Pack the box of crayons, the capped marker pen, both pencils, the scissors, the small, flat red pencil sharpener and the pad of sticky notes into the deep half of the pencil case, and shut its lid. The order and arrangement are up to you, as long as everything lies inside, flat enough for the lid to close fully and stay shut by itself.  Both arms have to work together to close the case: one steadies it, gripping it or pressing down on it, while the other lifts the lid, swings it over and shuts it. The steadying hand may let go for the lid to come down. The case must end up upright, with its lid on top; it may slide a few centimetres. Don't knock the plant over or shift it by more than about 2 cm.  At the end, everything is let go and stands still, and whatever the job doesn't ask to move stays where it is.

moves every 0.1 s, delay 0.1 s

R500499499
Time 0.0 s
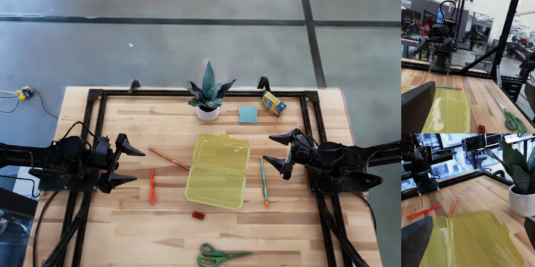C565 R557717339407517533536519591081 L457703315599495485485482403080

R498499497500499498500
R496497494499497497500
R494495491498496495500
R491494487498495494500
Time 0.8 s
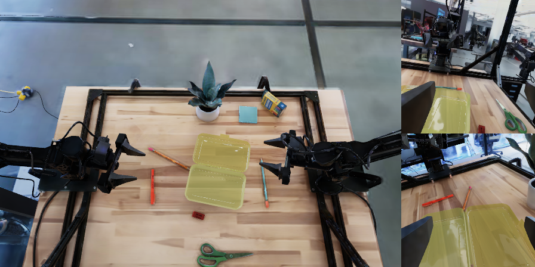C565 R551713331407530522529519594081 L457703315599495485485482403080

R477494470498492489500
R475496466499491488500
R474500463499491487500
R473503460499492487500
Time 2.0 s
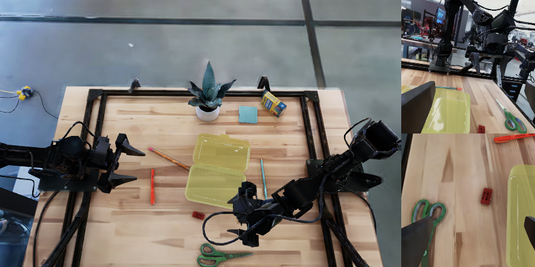C565 R524726280435576497505509600081 L457703315599495485485482403080

R496534457503495490500
R498532462503496491500
R500530467503496492500
R502527472503496493500
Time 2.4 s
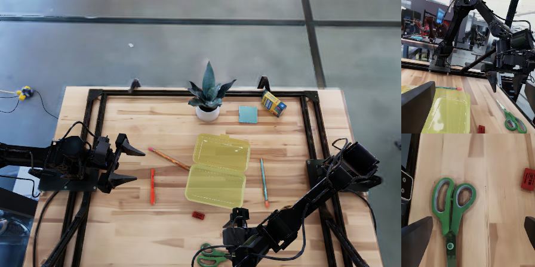C565 R523740263446584496499504600081 L457703315599495485485482403080

R503522478502497495500
R503516484502498497500
R502510491
R501504496
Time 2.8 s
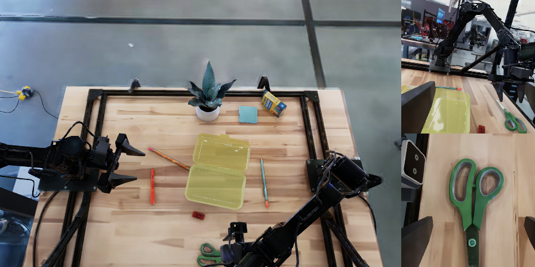C565 R524748255451587497496501600081 L457703315599495485485482403080

hold
hold
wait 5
R500507499500500499484
R499513499500501499484
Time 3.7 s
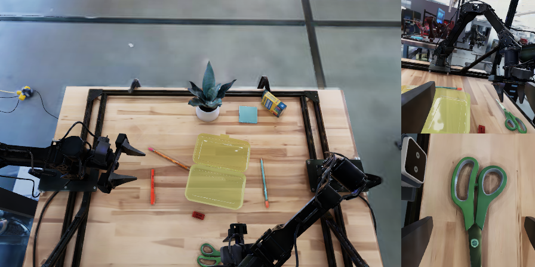C565 R524749255452587497496501600078 L457703315599495485485482403080

R499512499500501500490
R499512500500500500484
R499512499500500500485
R499515499500500500491
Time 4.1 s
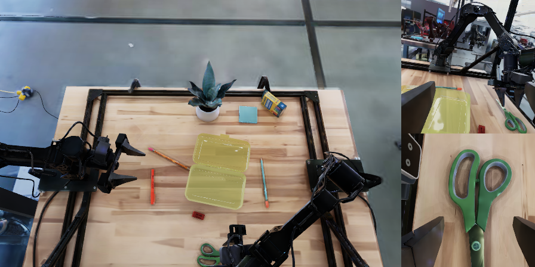C565 R524754255452588498497501600056 L457703315599495485485482403080

R500511499
R500511500
R500513500
R500515500
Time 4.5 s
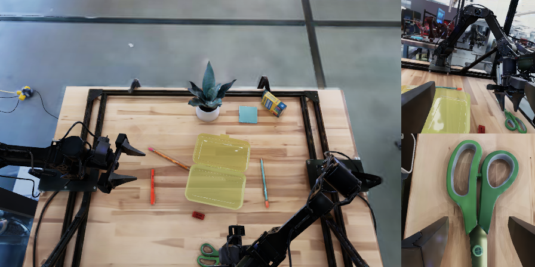C565 R524758254452588498497501600051 L457703315599495485485482403080

R500509500
R500503500500500500460
R500500500500500500460
R499500501500500500461
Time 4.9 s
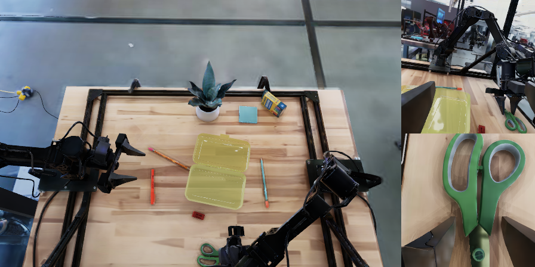C565 R524762254452588498497501600034 L457703315599495485485482403080

R500500500500500500472
R500499499500500500472
R500499500500500500472
R500493500
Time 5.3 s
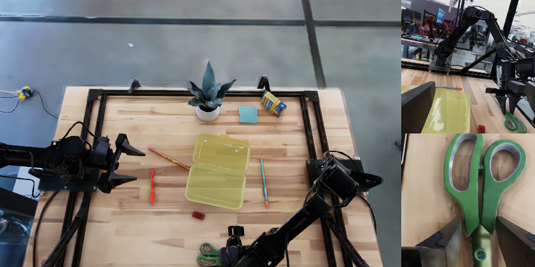C565 R524762255452588498497501600029 L457703315599495485485482403080

R500487500
R500484500
R500484500
R499483499
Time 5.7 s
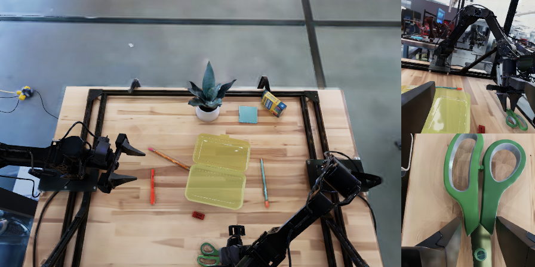C565 R524758255452588498497501600029 L457703315599495485485482403080

R499490499
R500490500
R500487501
R499483500
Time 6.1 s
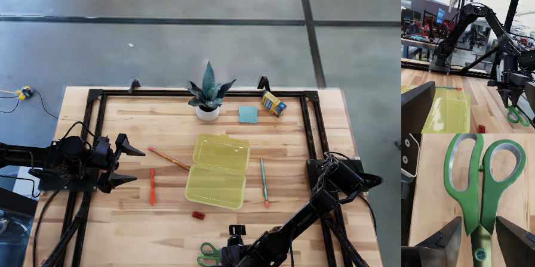C565 R524753255452588498497501600029 L457703315599495485485482403080

R499483499
R499489500
R500495500
hold
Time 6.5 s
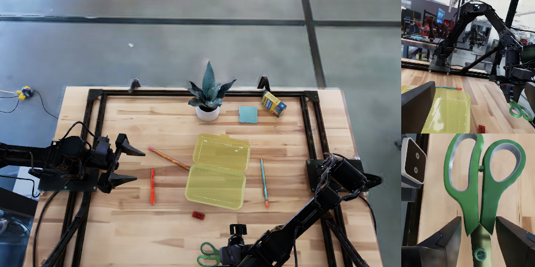C565 R524748255452588498497501600029 L457703315599495485485482403080

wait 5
R496499507500501500490
R487499528500504500490
R479499554500507500490
R475499575500509500490
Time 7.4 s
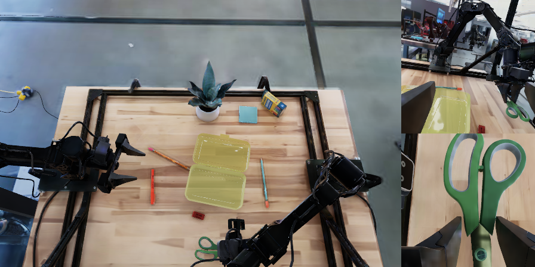C565 R521748262452588499501501600029 L457703315599495485485482403080

R479500586501510500490
R486500588501510500490
R494500581500510500490
R499500565500508500490
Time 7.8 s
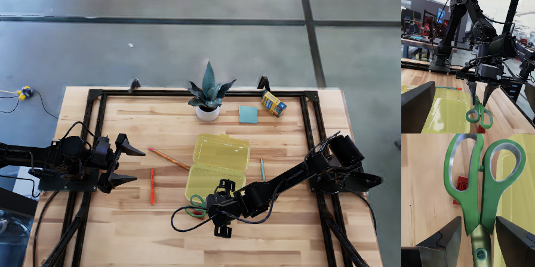C565 R513747295453588507515501599029 L457703315599495485485482403080

R501500541500505500490
R501501516
R501501503
hold
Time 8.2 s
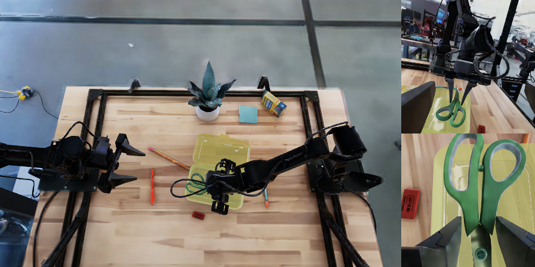C565 R513747310453588509521501598029 L457703315599495485485482403080

hold
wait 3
R504506499
R506510499
R508513499
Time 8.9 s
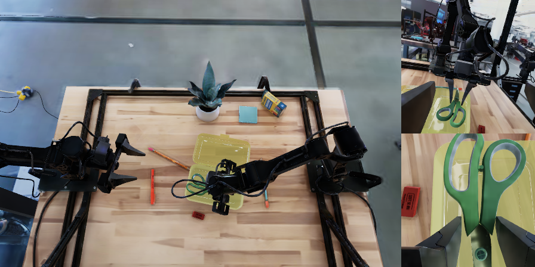C565 R515749309453588509521501598029 L457703315599495485485482403080

R505508500
R502509501
R500511501
R500515500
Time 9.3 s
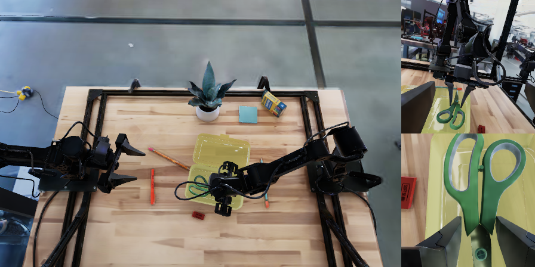C565 R516752309453588509521501598029 L457703315599495485485482403080

R500511499
R499511500
R499513501
R500514501
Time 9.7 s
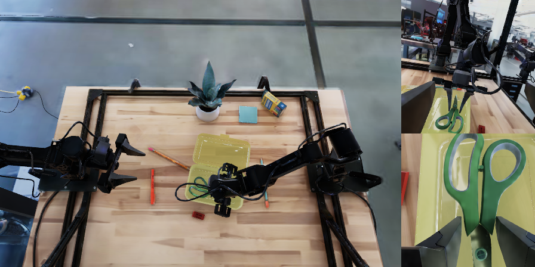C565 R516757309453588509521501598029 L457703315599495485485482403080

R500507500500500500514
R500502500500500500514
R501501500500500500512
hold
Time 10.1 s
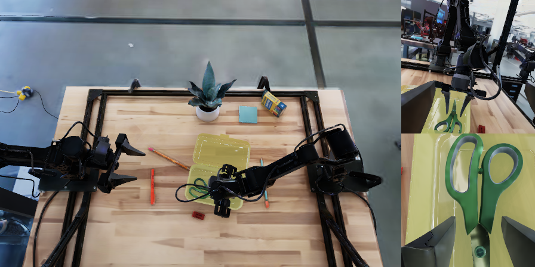C565 R516760309453588509521501598040 L457703315599495485485482403080

hold
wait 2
R499493500
R500488500
R500485500
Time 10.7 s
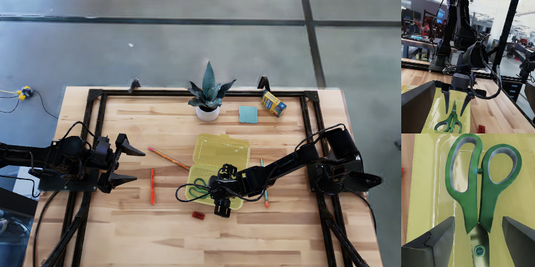C565 R516758309453588509521501598041 L457703315599495485485482403080

R500488500
R500488500
R500487500
R500485500
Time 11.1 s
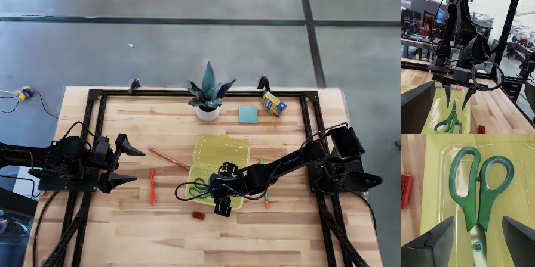C565 R516753309453588509521501598041 L457703315599495485485482403080

R500485500
R500485500
R501488500
R501488500500500500514
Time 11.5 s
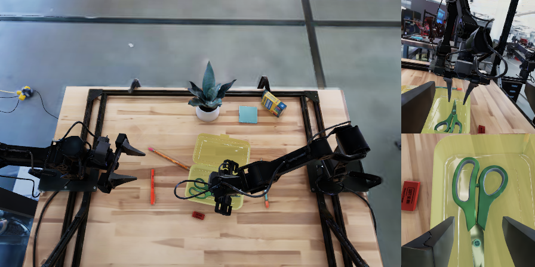C565 R516747309453588509521501598041 L457703315599495485485482403080

R500486501500500500514
R500488501501500500509
R500494500
hold
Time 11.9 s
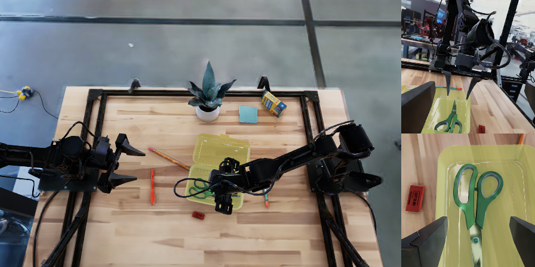C565 R516743309453588509521501598054 L457703315599495485485482403080

hold
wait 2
R501501501499501499500
R507502505496505498500
R515504510494511496500
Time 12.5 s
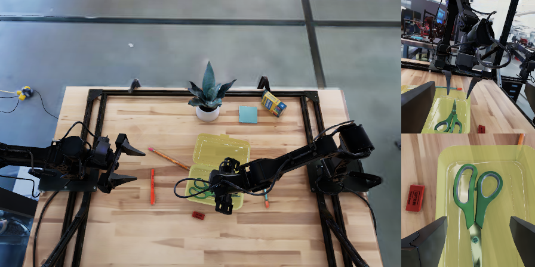C565 R516743310453588509522501597054 L457703315599495485485482403080

R523507515491517494500
R530508518489522492500
R535508519488526491500
R540508520487529490500
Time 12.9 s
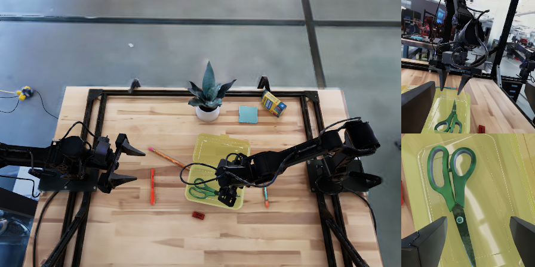C565 R528745316465593508551511585054 L457703315599495485485482403080

R543508519487532489500
R546508517488533489500
R546506515489534489500
R545506512490533489500
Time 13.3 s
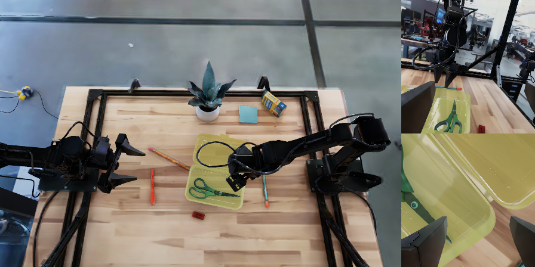C565 R544747322481598506581513557054 L457703315599495485485482403080

R542505509491531489500
R537503506493527490500
R530502505495523492500
R523502503497518494500
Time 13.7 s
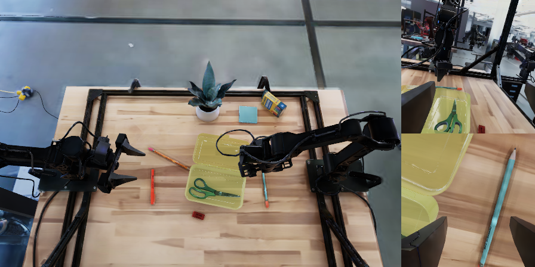C565 R560748325496600500598504518054 L457703315599495485485482403080

R514501501498511497500
R505500500499504499500
hold
hold
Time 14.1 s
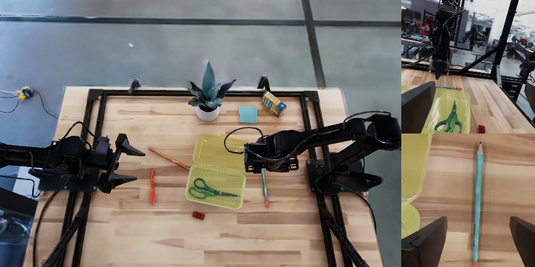C565 R565748325500600498600500504054 L457703315599495485485482403080

hold
hold
R501506499500501500487
R501512498500501500487
R501515497500501500491
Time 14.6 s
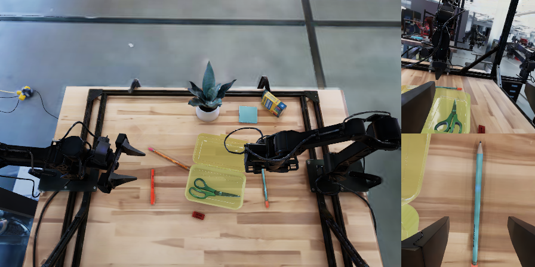C565 R565749325500600498600500504047 L457703315599495485485482403080

R501509498
R501510499500501500488
R501512499500501500488
R502515498500501500492
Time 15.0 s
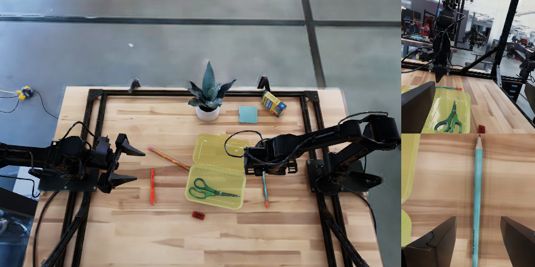C565 R565754324500600498600500503035 L457703315599495485485482403080

R501514498
R500514499
R500514500
R500514500
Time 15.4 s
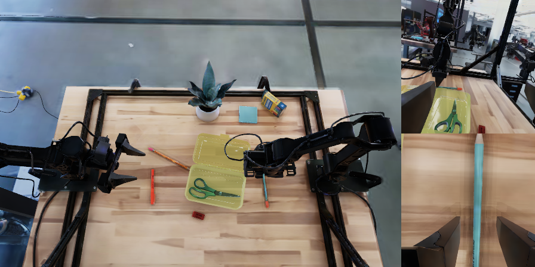C565 R565759324499600498600501503030 L457703316599495485485482403080

R501508500500500499470
R500502500500500500469
R500500500500500500482
R501500500500500500494
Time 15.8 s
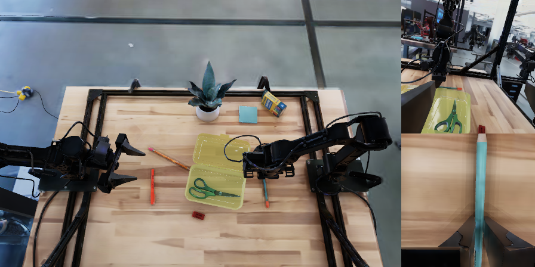C565 R565762324500600498600500503006 L457703316599495485485482403080

R500500500500500500494
R500500500500500500494
R500494500
R500488500
R501485500
R500485500
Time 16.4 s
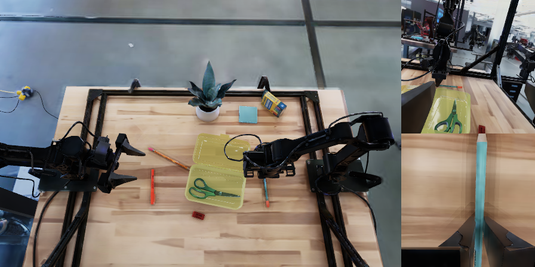C565 R566759324500600498600500503006 L457703316599495485485482403080

R499485500
R500491500
R500491500
R500488500
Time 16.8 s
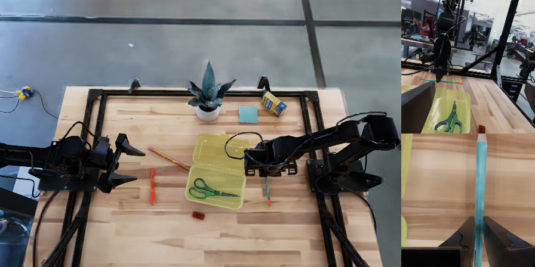C565 R565755324500600498600500503006 L457703316599495485485482403080

R500485500
R501484500
R500490500
R499496500
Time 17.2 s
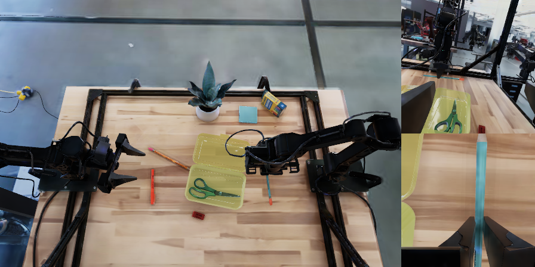C565 R566749324500600498600500503006 L457703316599495485485482403080

hold
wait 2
R498498500500499500494
R492497501501495500494
R484494502502491500494
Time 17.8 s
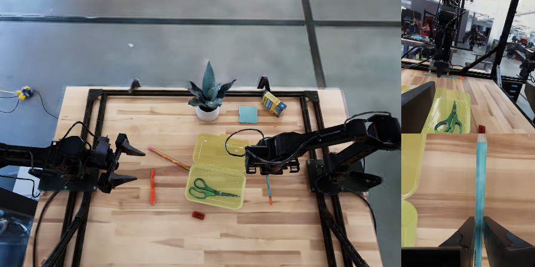C565 R565748324500600498600500503006 L457703316599495485485482403080

R476491502502486500494
R470489502503481499494
R464489503503478499494
R460490503504475498494
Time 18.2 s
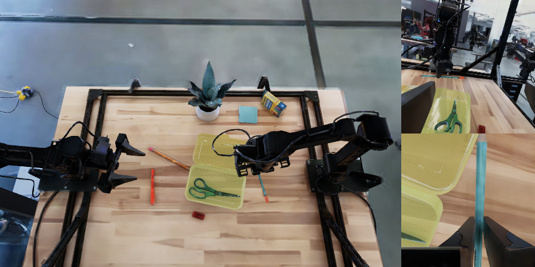C565 R555745325500600501597499525006 L457703316599495485485482403080

R458491503504473498494
R456493502504471498494
R456496502504471497494
R456498502504471497494
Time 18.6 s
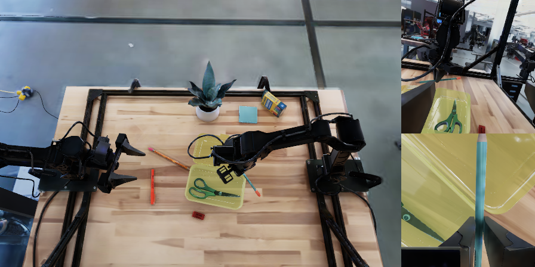C565 R535742326502600507578494563006 L457703316599495485485482403080

R458501501504471496494
R462503501504472496494
R466505501503474496494
R470505501503476496494
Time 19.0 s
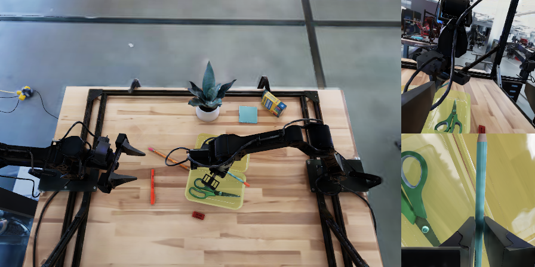C565 R521743327504599512551488585006 L457703316599495485485482403080

R475506501503479496494
R481505501502483497494
R487505501501488498494
R492503500501493499494
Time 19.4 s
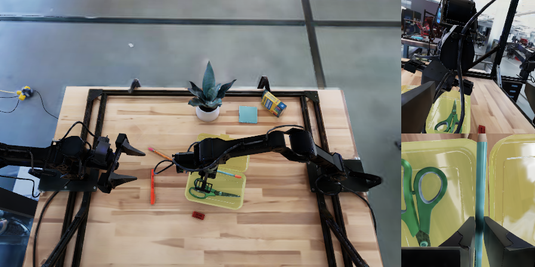C565 R512746328504599515525484595006 L457703316599495485485482403080

R497502500501497499495
hold
hold
hold
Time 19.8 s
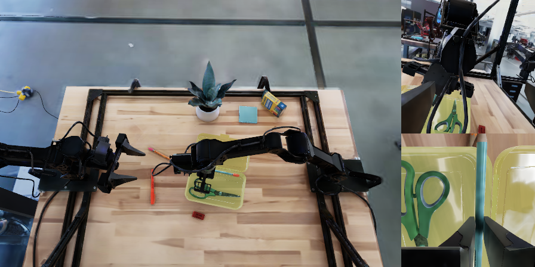C565 R511746328505599516521483596006 L457703316599495485485482403080

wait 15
R505504499
R510508498
R512510497
R511508497
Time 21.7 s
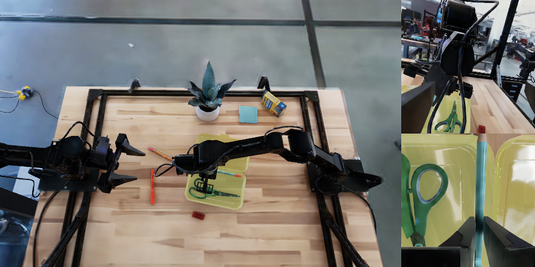C565 R513748328505599516521483596006 L457703316599495485485482403080

R506510498
R501512499
R499514499
R500515500
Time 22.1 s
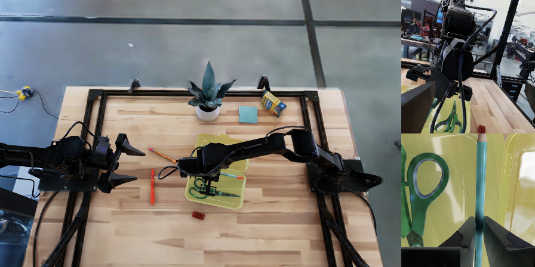C565 R515752327505599516521483596006 L457703316599495485485482403080

R500514500
R499514501
R499515501
R500509499500500500514
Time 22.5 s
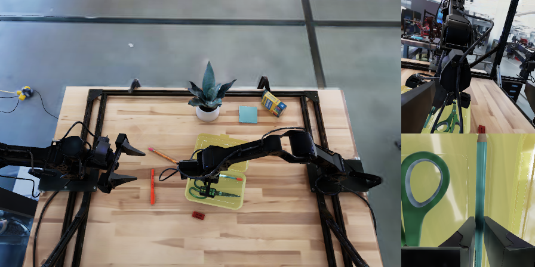C565 R515758327505599516521483596006 L457703316599495485485482403080

R500504499500500500511
R500500500499500500509
hold
hold
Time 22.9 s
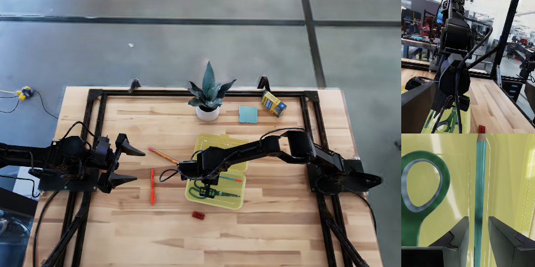C565 R515760327505599516521483596016 L457703316599495485485482403080

hold
R500495500
R500488500
R500483500
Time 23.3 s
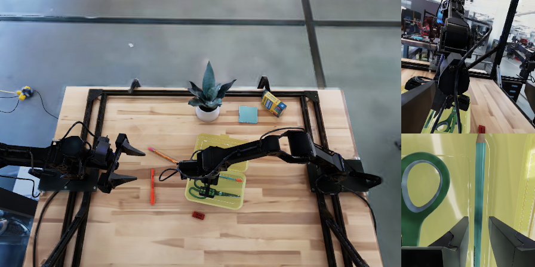C565 R515759327505599516521484596016 L457703316599495485485482403080

R501487499
R500487500
R500486500
R500484500
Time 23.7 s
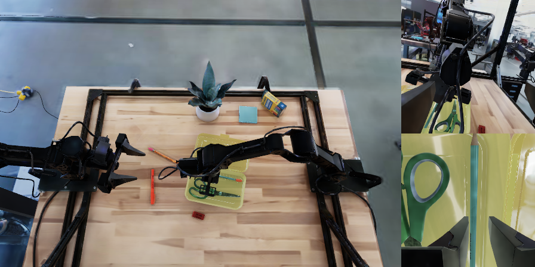C565 R515753327505599516521484596016 L457703316599495485485482403080

R500484500
R500485500
R500486500
R501486500500500500538
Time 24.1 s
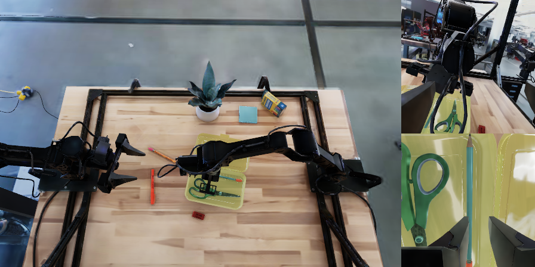C565 R515747327505599516521484596016 L457703316599495485485482403080

R500485500500500500538
R500486500500500501526
R500492500500500501507
R500497500
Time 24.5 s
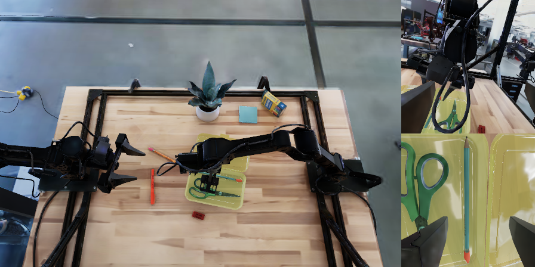C565 R515742327505599516521484596053 L457703316599495485485482403080

hold
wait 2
R496502501501501501500
R483504505501503506500
R468508508501505513500
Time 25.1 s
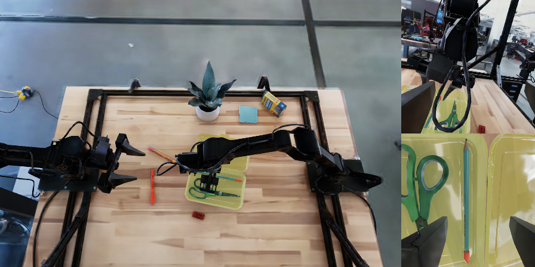C565 R514742327503599516522483596054 L457703316599495485485482403080

R455510512500508519500
R448510516500510522500
R446506518501510523500
R448502520501510523500
